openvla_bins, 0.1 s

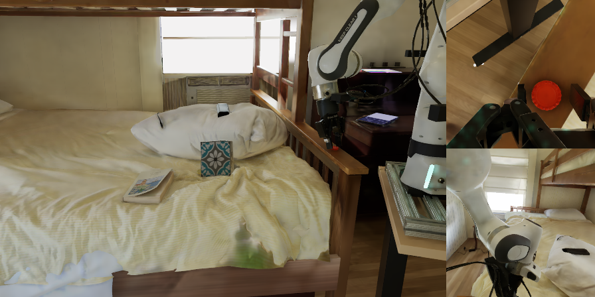R 397 -13 1302, 17 98 7, -79 18 -58, 50. Camera 590, 1 -95 -31

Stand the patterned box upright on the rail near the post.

124 117 128 128 129 128 144
